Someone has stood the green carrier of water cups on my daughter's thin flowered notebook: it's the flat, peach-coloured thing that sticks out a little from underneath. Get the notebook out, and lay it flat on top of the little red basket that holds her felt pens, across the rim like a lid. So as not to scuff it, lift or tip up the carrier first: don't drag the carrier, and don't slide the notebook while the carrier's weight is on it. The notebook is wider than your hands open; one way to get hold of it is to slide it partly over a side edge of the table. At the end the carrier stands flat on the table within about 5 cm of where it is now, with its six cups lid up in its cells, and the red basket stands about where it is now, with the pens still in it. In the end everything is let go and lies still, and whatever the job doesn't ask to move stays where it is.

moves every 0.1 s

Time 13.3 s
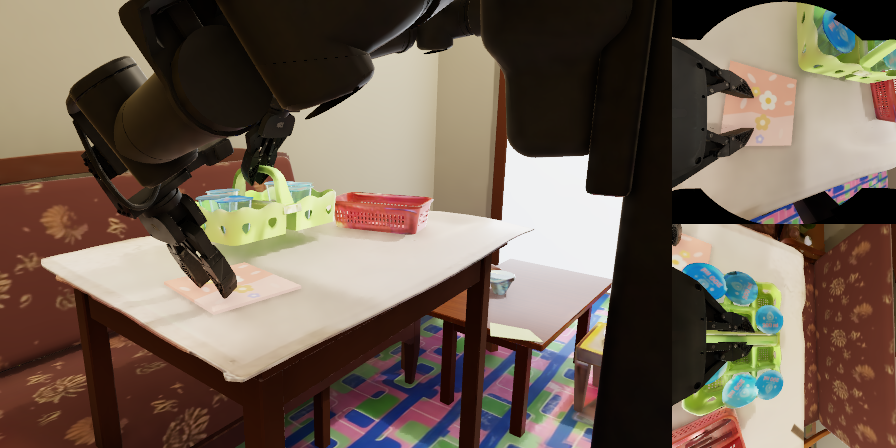C513 R457536504465588531567500575017e551456523 L455566426532588536574501433061e493486344

L496502493
L500500500500500500500
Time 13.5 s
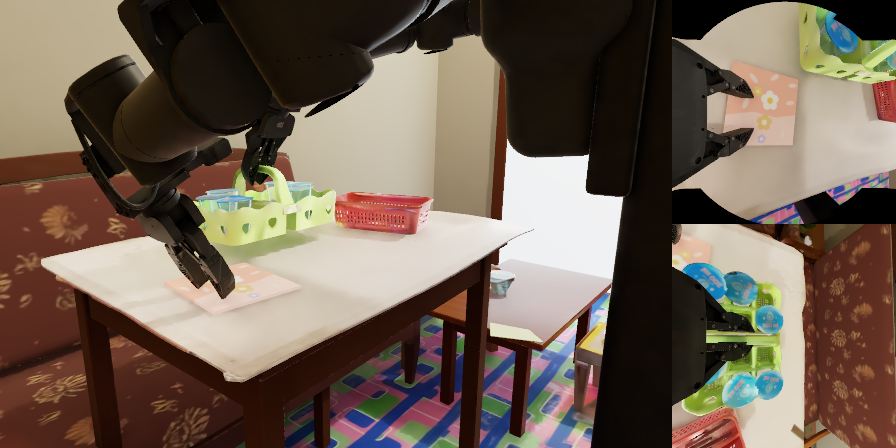C513 R457536504465588531567500575017e551456523 L454566425531588536574501433061e493486344

L500500500
hold
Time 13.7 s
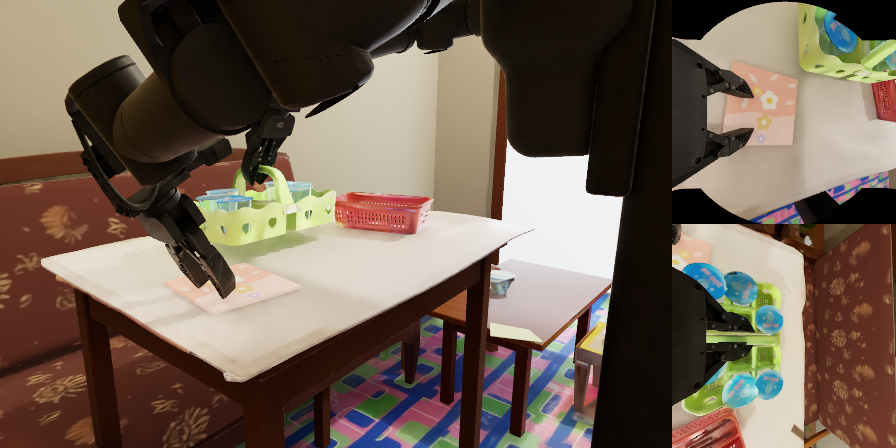C513 R457536504465588531567500575017e551456523 L454566425532588536574501433061e493486344

hold
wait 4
L504493503
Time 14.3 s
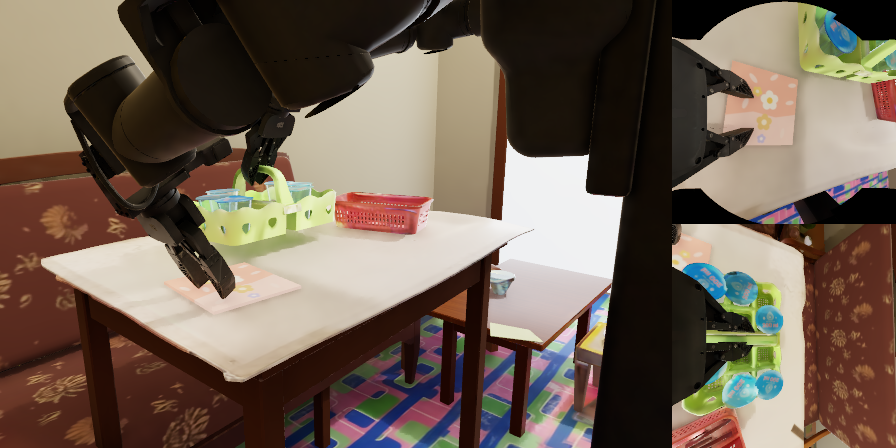C513 R457536504465588531567500575017e551456523 L455566425532588536574501433061e493485344

L508485507
L518484518500502501507
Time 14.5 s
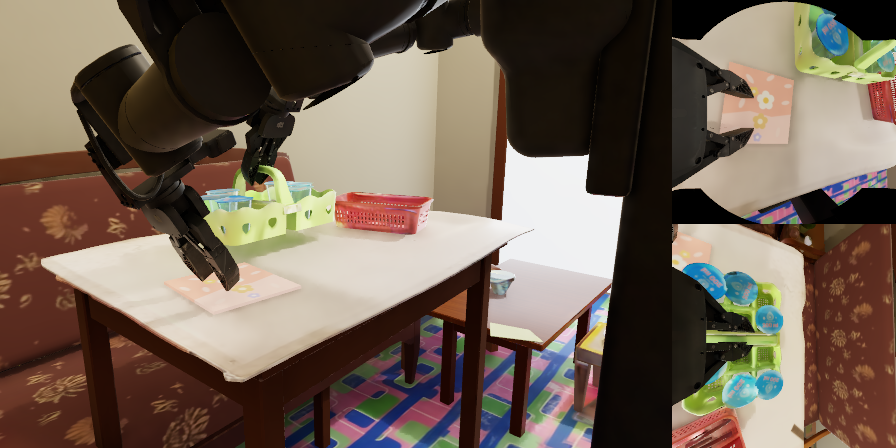C513 R457536504465588531567500575017e551456523 L457563427531588536575501433061e493484343

L526490526499503501507
L536497535500505500518
